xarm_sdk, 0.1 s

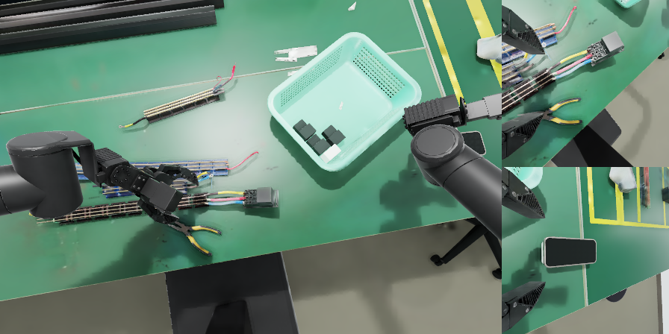R 352 -706 149, -5 -64 -77, -100 8 0, 101. L 310 -7 123, -27 -37 -89, -79 61 -1, 96. Camera 234 -161 808, 20 -4 -98, -17 -99 0
right.set_servo_cartesian([352.5, -706.1, 149.5, 179.9, -39.8, -94.4])
right.set_gripper_position(792)
left.set_servo_cartesian([310.5, -6.8, 122.8, -179.0, -27.3, -127.9])
left.set_gripper_position(755)

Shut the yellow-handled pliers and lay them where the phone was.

right.set_servo_cartesian([352.4, -706.0, 149.5, 180.0, -39.8, -94.5])
right.set_gripper_position(789)
left.set_servo_cartesian([257.9, 5.1, 109.1, -179.7, -26.3, -126.1])
left.set_gripper_position(752)
